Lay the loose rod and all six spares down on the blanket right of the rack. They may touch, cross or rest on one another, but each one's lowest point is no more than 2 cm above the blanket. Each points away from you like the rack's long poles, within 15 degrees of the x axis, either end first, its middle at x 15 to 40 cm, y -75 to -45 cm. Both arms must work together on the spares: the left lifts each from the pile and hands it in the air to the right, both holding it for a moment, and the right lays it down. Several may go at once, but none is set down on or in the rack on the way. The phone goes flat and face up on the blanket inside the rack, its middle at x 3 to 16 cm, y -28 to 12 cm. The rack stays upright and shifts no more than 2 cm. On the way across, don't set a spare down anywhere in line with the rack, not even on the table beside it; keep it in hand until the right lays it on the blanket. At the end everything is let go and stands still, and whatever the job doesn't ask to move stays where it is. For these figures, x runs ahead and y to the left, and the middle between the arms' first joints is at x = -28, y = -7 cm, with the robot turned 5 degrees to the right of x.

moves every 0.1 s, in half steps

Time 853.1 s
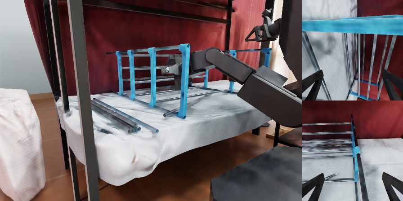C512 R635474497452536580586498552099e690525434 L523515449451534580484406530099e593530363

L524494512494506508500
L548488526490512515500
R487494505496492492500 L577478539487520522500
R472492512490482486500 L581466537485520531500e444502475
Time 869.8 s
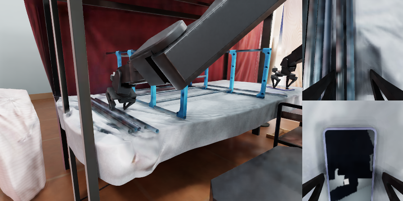C512 R725546557496598521599500516092e725453483 L468548434469584544583502555058e513488344

R492508497498500499461 L495512494
R492508497498498499474 L495512494
R493506495498498499479 L495512494
R495506497498498499479 L495512494
R495506497498498499479 L495512494
R497506498 L495512494
R494506498 L496512495
R494506498 L496512495
R494506498 L496512495
R494506498 L496512495
R494506498 L496512495
R494506498 L496512495
R494506498 L496512495
R489486495 L496510495
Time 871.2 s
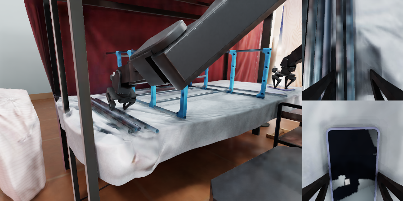C512 R725546557497598521599500515081e726453483 L468548434469584544584502555058e513488344

R484466491 L496510495
R465434483502492501490 L496510495
R448408480503486502490 L496508495
R431380476508484506490 L496508495
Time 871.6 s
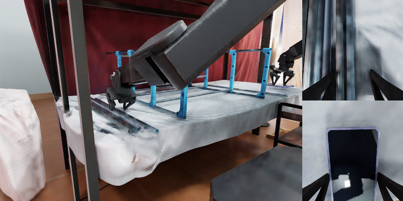C512 R717538552498598518598498519081e731447480 L468548434469584544584502555058e513488344

R417376469508484506490 L496508495
R397378455507480507490 L496508495
R385376459509478509490 L496508495
R385370459510476510490 L496508495
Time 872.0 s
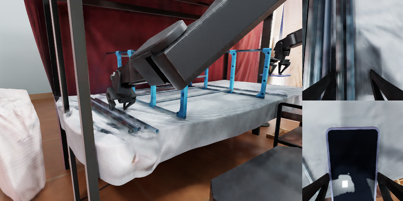C512 R700520542496598517595499530081e738438474 L468548434469584544584502555058e513488344

R393368461511478508490 L496508495
R398368461511480508490 L496506495498498499480
R398370461513480509490e513492485 L496506495498498499480
R399370459514480508490e506498495 L498506496498500499466
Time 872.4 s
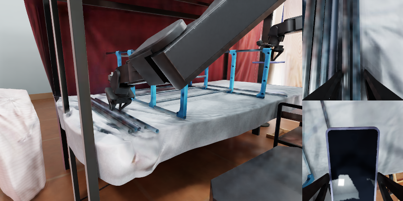C512 R681499533492598519591499541081e740435472 L465548432467584542582504557034e513487343

R394378455511480508490 L508506506500502497482
R390392448507476505490 L513506509500502497477
R374380453511472508490 L516508509501502496483
R375396449510464507490 L516494509501504496477
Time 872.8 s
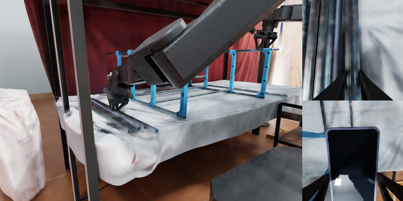C512 R662482521490598516584500554081e735434477 L464548431466584542582504557023e513487343

R380414441506460502490 L516482509501504496477
R379436435502454497490 L515446510502504494477
R375452427499446492490 L514414515505504496490
R379470422496442488490 L501404516508504503490
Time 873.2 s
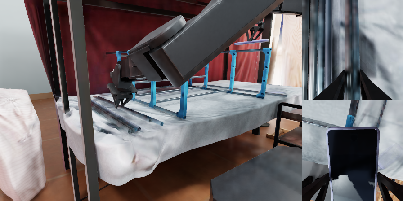C512 R641474510489599510566500575081e722428486 L469544432473588540584500555023e512486342

R379476422495442489490 L485406507508500506490
R384488421496448492490 L479432502507496505490
R387498424499454494490e382462532 L486456510507498505490
R394516421498462499490e385472525 L491472509505500503490
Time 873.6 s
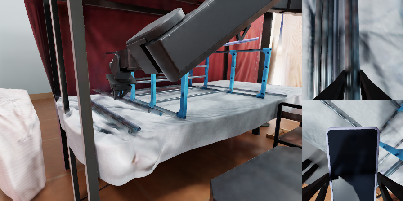C512 R615476491494600501531501595081e696422495 L469535432472586542583501555023e511483340

R399524424503466502490 L490476508
R403538420501470506490 L490476508
R404554413501472506490 L490476508
R408566411499472504490e375516500 L491480506
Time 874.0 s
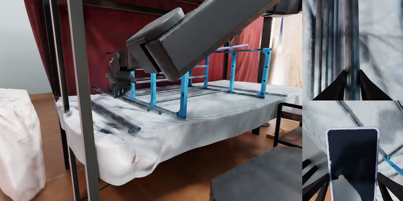C512 R595485474490599500510501599081e672423498 L468534433471586543583500555023e511483340

R407562410501472506490e374514492 L492484501
R410556420502474504490 L494492498
R402560424501474508490 L498496499
R410574430501476506490
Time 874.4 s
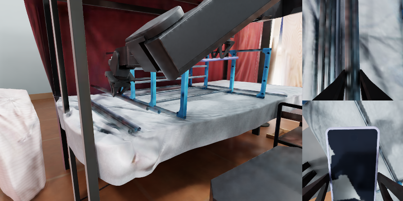C512 R576498456486599498490501599081e648430495 L467533433471585543583501555023e511482340

R415582436499476504490
R422592448499474504490
R427602458501476506490
R434612469499478504490
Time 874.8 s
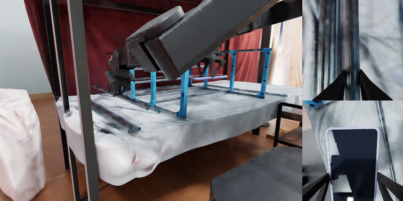C512 R563515445483598494471501596081e631441489 L468532433471585543583501555023e511482340

R437616471499478504490e444590458
R447608482500484503490e455586459
R454598485499488502490
R465574498503492502490
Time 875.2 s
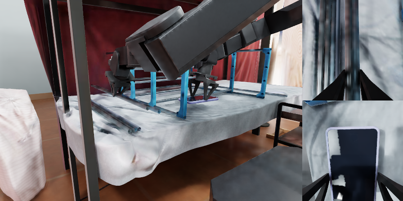C512 R553539437482598489454502589081e621458480 L467532433471585543583501555023e511482340

R472556505503498502490
R486540510e499540487
R493530510e507538493
R494512505497504500519
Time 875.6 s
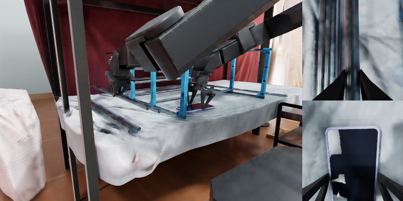C512 R551547437483598491452500588082e619464477 L467532433471585543583501555023e511482340

R494504505498502503519
R497502505499502502517
R495496507
R494494508
